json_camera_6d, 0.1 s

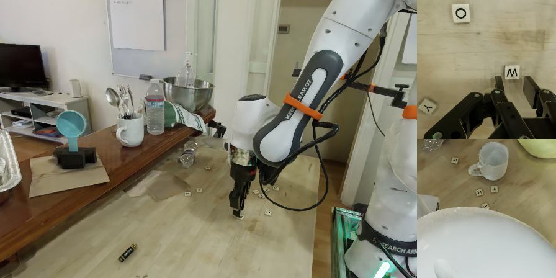R 91 212 784, -6 92 39, -44 32 -84, 31. Camera 518, 5 -92 -38
{"arm": {"position": [0.091, 0.212, 0.784], "rotation": [0.894, 0.222, -0.388, -0.443, 0.323, -0.836], "gripper": 0.031}}

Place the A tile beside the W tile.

{"arm": {"position": [0.065, 0.185, 0.805], "rotation": [0.794, 0.264, -0.547, -0.606, 0.281, -0.744], "gripper": 0.031}}
